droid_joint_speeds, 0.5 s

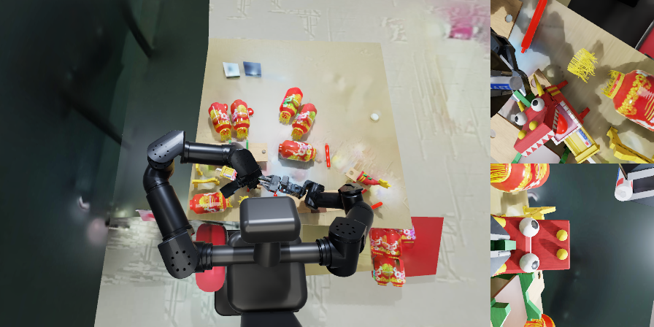R joints -39 -38 107 -72 -48 -49 5, 351 -9 136, 36 93 -8, 93 -36 0, 10. L joints -95 26 -106 -115 -38 -54 -57, 300 24 276, 12 -7 -99, 86 50 7, 13. Camera 32 51 1326, 32 0 -95, -3 -100 -1

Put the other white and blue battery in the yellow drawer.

[0.00, 0.00, 0.00, 0.00, 0.00, 0.00, 0.00, 1.00, 0.05, 0.13, 0.23, 0.19, -0.72, -0.66, 0.75, 1.00]
